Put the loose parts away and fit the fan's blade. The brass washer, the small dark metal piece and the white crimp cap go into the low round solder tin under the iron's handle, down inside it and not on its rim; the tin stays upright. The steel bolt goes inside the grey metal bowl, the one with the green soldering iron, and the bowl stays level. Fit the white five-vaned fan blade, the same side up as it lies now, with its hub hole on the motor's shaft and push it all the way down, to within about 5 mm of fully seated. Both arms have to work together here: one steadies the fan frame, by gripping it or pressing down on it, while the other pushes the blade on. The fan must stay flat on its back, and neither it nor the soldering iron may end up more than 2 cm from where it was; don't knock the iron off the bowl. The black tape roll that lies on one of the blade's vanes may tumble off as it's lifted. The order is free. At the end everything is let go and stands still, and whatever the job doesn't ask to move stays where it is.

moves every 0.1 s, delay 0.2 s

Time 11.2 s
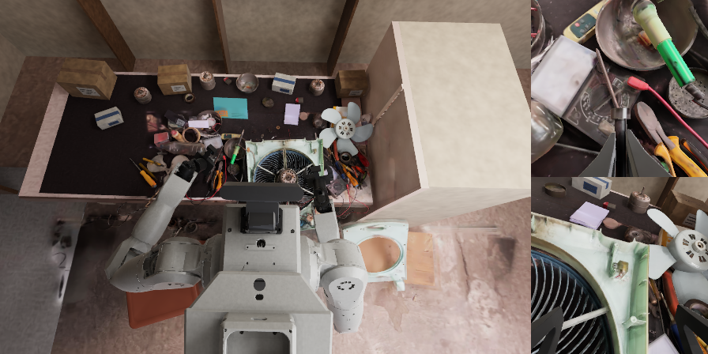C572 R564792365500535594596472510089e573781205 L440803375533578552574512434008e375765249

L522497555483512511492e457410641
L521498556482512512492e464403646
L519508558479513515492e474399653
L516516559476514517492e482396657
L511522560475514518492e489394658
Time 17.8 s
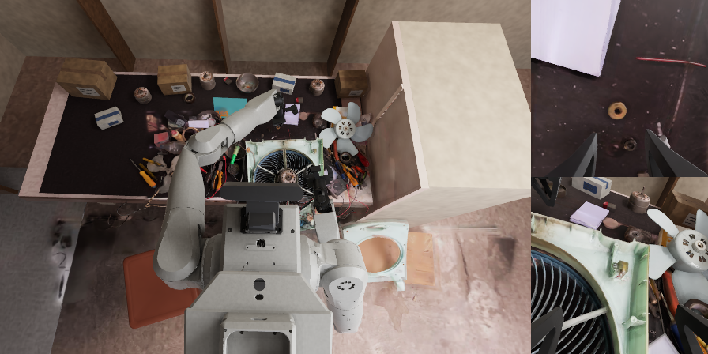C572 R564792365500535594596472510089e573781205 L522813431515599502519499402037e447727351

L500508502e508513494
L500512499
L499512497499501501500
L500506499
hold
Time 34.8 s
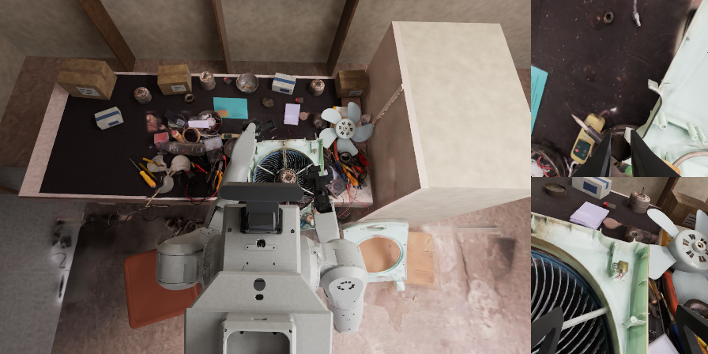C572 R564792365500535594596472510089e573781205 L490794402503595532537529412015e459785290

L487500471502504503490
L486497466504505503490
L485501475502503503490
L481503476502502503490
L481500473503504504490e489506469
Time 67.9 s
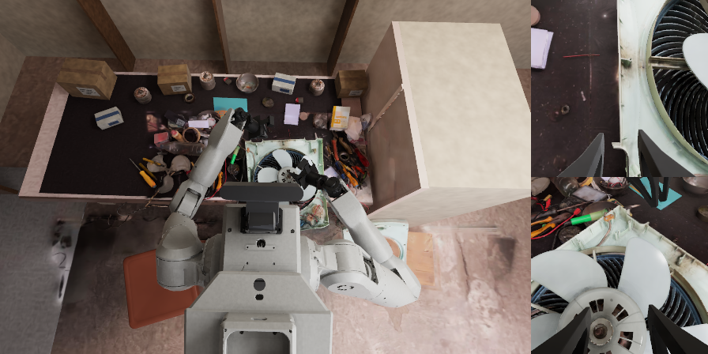C572 R534777354434551555563498578045e625764232 L505788401558581503504501400026e424775308

hold
hold
hold
hold
hold
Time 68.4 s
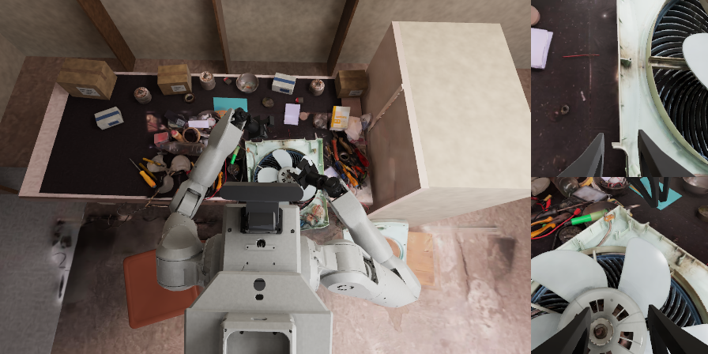C572 R534777354434551555563498578045e625764232 L505788401558581503504501400026e424775308

hold
hold
hold
hold
hold
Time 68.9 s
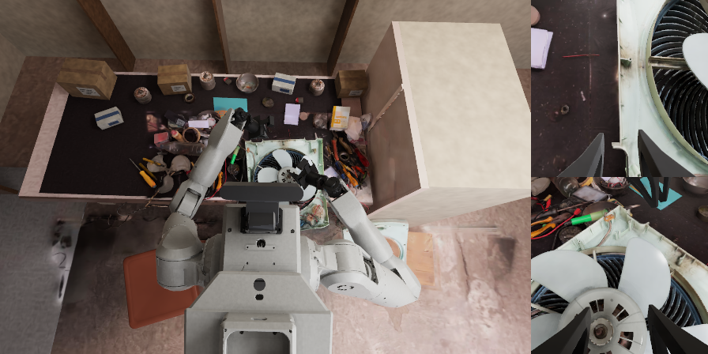C572 R534777354434551555563498578045e625764232 L505788401558581503504501400026e424775308

done
